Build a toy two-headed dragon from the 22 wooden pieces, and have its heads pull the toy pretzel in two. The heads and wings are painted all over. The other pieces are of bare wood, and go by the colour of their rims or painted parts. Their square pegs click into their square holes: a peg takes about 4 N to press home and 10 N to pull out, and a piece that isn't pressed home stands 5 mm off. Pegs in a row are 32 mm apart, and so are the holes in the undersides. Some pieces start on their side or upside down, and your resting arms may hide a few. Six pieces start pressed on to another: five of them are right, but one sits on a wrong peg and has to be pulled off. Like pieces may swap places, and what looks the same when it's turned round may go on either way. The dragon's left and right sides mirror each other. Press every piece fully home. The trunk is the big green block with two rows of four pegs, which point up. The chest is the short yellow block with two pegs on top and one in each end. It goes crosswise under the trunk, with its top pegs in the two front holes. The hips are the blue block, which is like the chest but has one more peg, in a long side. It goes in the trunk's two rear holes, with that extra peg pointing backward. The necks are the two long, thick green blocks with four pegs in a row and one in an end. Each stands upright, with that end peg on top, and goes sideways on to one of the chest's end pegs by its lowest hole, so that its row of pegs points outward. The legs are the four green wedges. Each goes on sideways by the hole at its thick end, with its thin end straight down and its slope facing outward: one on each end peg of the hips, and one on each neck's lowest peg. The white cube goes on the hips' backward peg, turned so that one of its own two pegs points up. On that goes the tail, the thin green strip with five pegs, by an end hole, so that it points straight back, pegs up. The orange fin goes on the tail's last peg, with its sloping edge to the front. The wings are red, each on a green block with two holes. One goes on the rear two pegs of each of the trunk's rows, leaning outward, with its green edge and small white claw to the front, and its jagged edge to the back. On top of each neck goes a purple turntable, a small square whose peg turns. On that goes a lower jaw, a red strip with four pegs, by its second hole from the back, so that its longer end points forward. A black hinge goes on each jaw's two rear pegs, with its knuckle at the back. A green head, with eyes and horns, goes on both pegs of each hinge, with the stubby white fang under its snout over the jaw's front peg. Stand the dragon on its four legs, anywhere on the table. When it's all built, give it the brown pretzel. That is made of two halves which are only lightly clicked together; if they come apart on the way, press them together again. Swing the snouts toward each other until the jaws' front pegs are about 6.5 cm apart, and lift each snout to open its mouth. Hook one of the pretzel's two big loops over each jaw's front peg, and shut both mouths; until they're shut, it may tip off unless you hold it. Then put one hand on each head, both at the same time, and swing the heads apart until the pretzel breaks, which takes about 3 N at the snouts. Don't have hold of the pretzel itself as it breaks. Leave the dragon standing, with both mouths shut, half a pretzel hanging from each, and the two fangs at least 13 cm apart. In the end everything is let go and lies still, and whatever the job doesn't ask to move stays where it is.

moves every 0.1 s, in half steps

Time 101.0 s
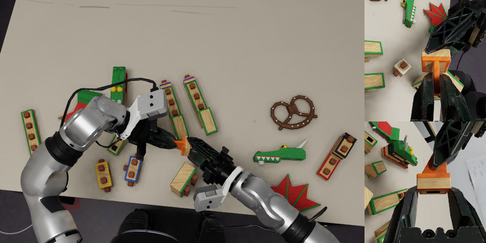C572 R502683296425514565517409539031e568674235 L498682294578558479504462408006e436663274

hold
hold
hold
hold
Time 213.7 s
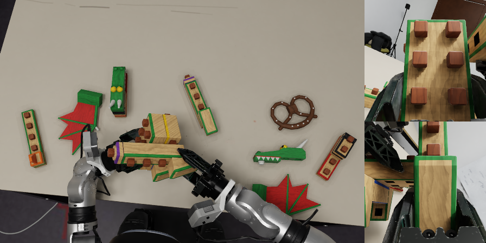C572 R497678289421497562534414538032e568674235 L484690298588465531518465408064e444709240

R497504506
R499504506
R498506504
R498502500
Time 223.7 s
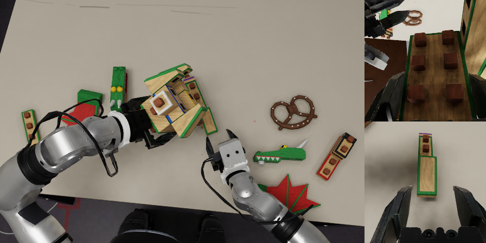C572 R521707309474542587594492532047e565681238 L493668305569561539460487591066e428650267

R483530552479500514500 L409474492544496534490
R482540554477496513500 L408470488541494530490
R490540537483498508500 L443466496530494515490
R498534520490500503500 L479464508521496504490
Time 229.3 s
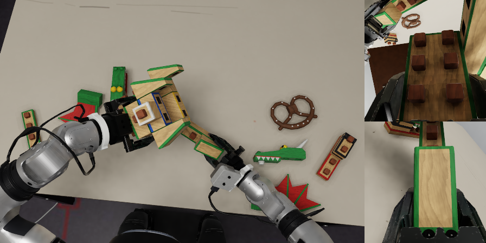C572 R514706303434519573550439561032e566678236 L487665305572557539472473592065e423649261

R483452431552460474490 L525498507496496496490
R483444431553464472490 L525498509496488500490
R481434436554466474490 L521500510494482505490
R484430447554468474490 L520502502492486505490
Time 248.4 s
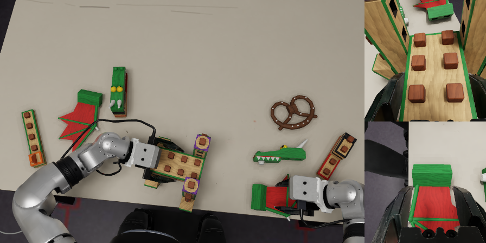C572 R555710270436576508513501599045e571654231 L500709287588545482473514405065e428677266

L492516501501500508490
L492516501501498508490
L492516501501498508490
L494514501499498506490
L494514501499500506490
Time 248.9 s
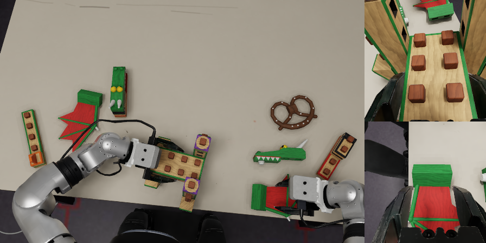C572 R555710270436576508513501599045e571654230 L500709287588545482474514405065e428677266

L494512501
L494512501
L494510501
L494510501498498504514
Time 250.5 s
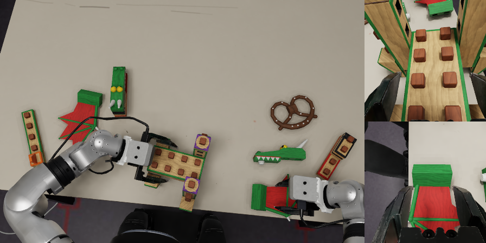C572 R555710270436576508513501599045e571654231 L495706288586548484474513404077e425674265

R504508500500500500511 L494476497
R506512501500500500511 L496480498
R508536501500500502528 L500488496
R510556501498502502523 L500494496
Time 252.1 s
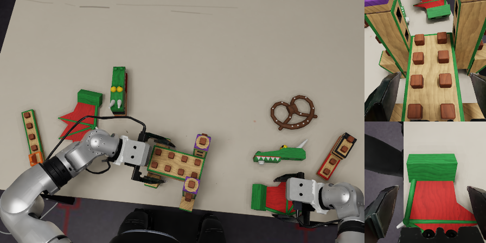C572 R556719270436576508514501599078e571661233 L494703287586547483474513404077e424672264

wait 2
R488508501500500502500
R480516502498500504500
R480516502
R484516500
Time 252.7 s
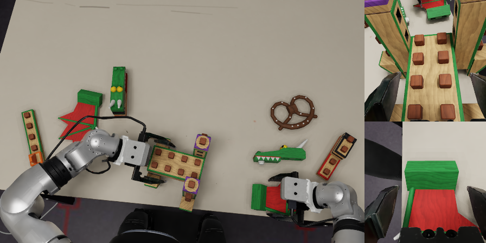C572 R553721271434575508514502599078e571662234 L494703287586547483474513404077e424672264

R488516499
R486516500
R490512499
R492512497
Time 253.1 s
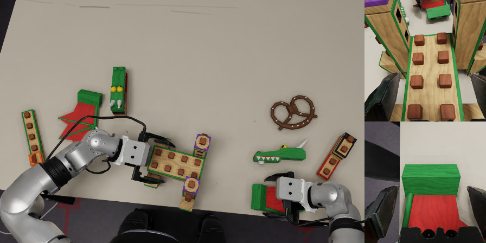C572 R551723271435575508514502599078e570663235 L494703287586547483474513404077e424672264

R492514497
R492512499
R494508499
R496506498
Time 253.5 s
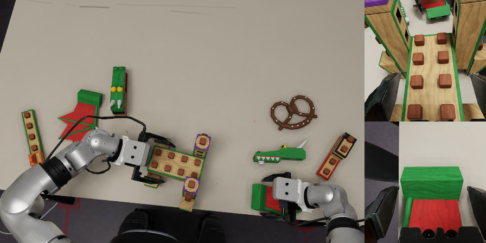C572 R550725271435575508514502599078e570664235 L494703287586547483474513404077e424672264

R498504498
hold
R500502498500502500460
R500502498500500500460
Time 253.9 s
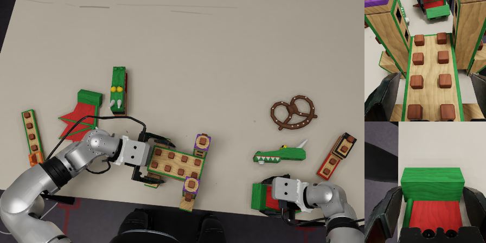C572 R550725271435575509515502599064e570664235 L494703287586547483474513404077e424672264

R500502498500500500460
R500500498500500500460
R500500496500500502460
R500500496500500500460
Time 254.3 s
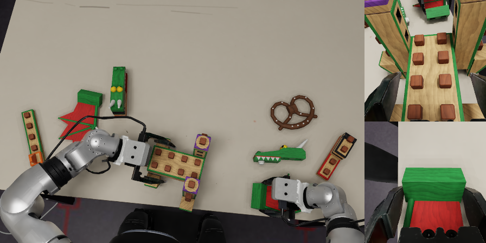C572 R549725271434575509515501599062e570664235 L494703287586547483474513404077e424672264

R500500498
hold
hold
hold
R502494500
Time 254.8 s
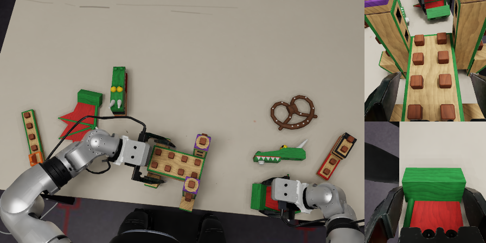C572 R549725271434575509515501599062e570664235 L494703287586547483474513404077e424672264

R502488500
R500470502 L498500500
R498454504
R494430503506490497490 L496496500
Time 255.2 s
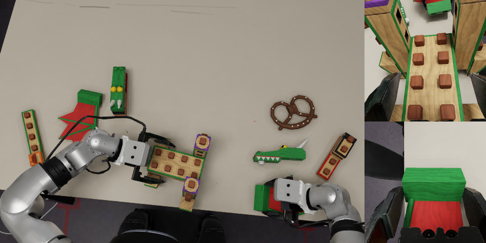C572 R550720270436577507514502599062e571659233 L494703287587547483474513404077e424672264

R488412501510482495490 L492496501
R478390498515468486490 L484490504
R471378495516460482490 L480488504498498500500
R457372497520450476490 L477486507
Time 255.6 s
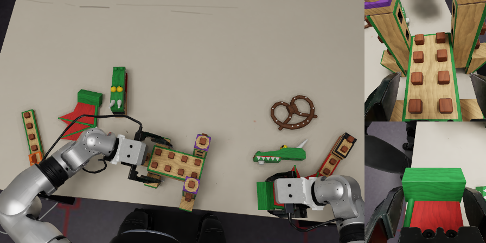C572 R549704270441581504500495600062e570649228 L493702288587547483474513404077e423671263

R446370502519444474490 L475486507498496498500
R427382514521442474490 L473486509
R414392525521444474490 L471488509
R403416537522450476490 L473494507496496500500
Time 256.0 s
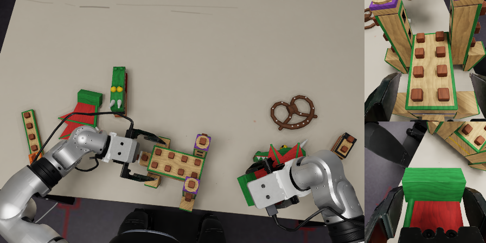C572 R534681273455589496460485590062e568645232 L488699288587546483474513404077e421669262

R404430542522456478490 L473498507494494501500
R397454551520460478490 L473502507494494501500
R391474556518460478490 L471506507494496501500
R386498565518462478490 L469510507494496503500
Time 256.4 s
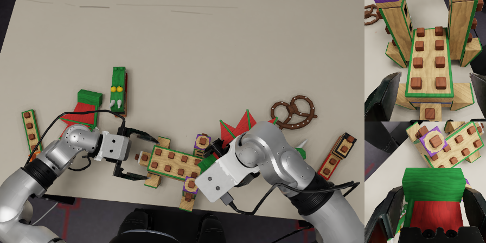C572 R517673280468594496436482575062e561642249 L485699289587546483476511404077e420669260

R387504570524462477490 L467512508494494503500
R400520565524464477490 L466516506496494502500
R416528559524464477490e401484551 L466518506
R442530544520470480490e423482528 L472516505
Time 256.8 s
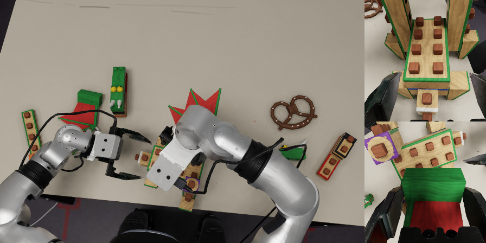C572 R497678291484599501416486553062e542641265 L480701289587546483477509403077e419669259

R459530533516476482490 L474516505
R474532521512480485490 L476516503
R476530517512480485490 L476518503500496502500
R479536514512478483490 L476520503500494504500
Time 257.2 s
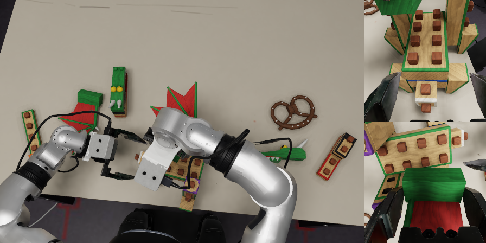C572 R492685294494600505409492541062e534641268 L477702290588545484478509403077e418670258

R481544512512476481490e456494505 L474522503502494504500
R485550510512476481490e458494502 L474522503502496504500
R493552507510478481490 L474522501
R494540503505486489490 L480518500
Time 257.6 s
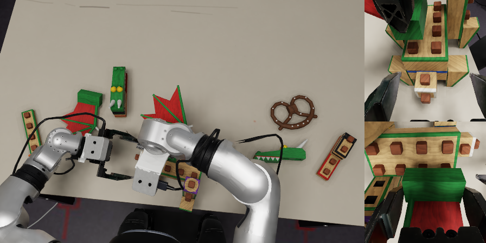C572 R490695294504600509404502528062e528641269 L474704290588545486479510403077e418671257

R497522506506492495490 L488514499
R495504507 L492510499
R492498503 L492510499
R492494503 L492510499
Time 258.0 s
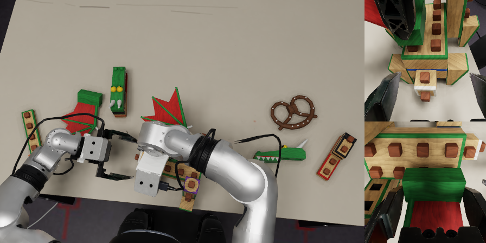C572 R491698295506599510404503527062e527643270 L474705290588545486479511403077e418671257

R492494503 L492510499
R492494503 L494510499
R492494503 L496506498
R494494503 L496504500
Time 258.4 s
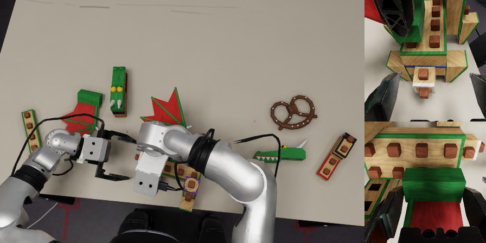C572 R490698295506599510404503527062e527643270 L473706290588546486479510403077e418671257

R496494502
R496494500
R498496500
hold
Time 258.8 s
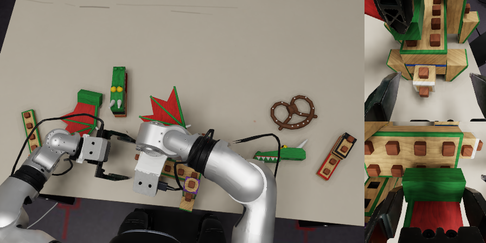C572 R490697295505599511404502526062e526642270 L473706290588546486480510403077e418671257

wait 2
R500504502500502500490
R500506502500504500490
R500510502
R502512502
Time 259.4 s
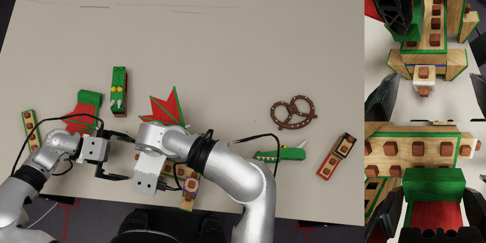C572 R489697295505599511404501527062e526642270 L473706290588546486480510403077e418671257

R504512502
R504510502
R504510500e494490497
R504508500e494488497
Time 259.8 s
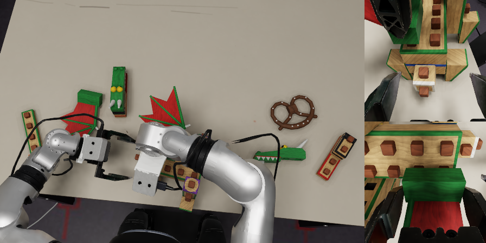C572 R490698296505599513404501527062e526642270 L473706290588546486480510403077e418671257

R504508498
R502510496
R502510498
R502510498
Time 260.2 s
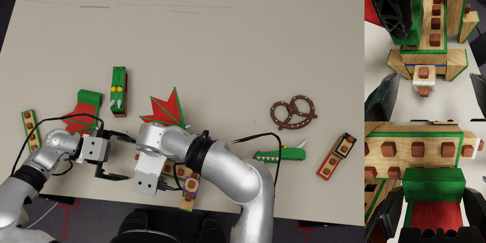C572 R490699295505599512404502527062e525642269 L473706290588546486480510403077e418671257

R502510498
R502510498
R502508498
R504506498
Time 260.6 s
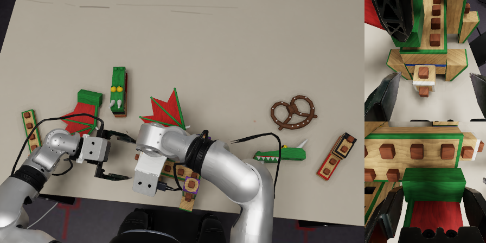C572 R490700295505599512404501527062e525642269 L473706290588546486480510403077e418671257

R504504500
R504504500
hold
hold
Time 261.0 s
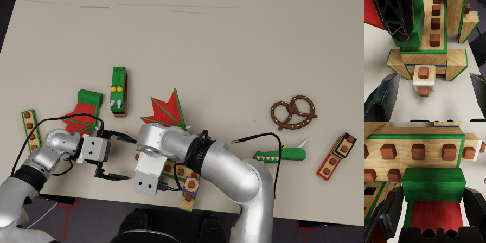C572 R490700295505599512404502527062e525642269 L473706290588546486480510403077e418671257

hold
R502510496498502500490
R501520494496500500490
R501526490494500499490
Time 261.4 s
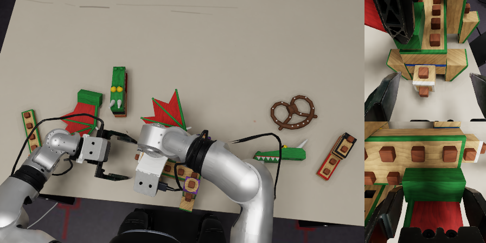C572 R490702295505599511404502528062e525643270 L473706290588546486480510403077e418671257

R503526488494498497490
R501518490496496496490
R501518490496496496490
R503518488494496497490
R503518488494498497490
R503518488494498497490
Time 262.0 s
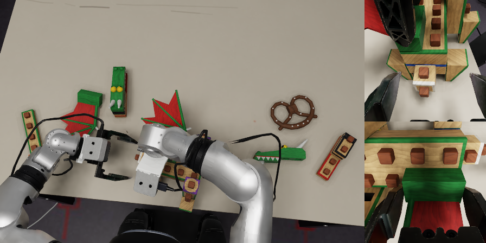C572 R490702295505599510404502528062e525643270 L473706290588546486480510403077e418671257

R502508496498498498490
R500498502502500500490
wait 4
R500502498500498500517
R500502498500498500517
R500502498500498500515
